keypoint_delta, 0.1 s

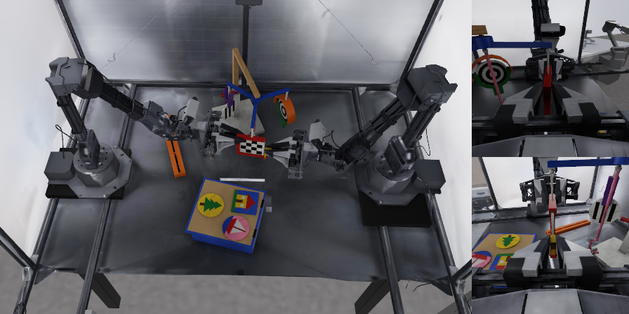R 99 1013 730, -98 6 18, 18 0 98, 8. L 14 973 746, 99 0 -13, -13 0 -99, 11. Camera 1206, 0 82 57, 100 0 0

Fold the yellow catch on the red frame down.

R507507499501501505499501496 L500500500501500511499500489
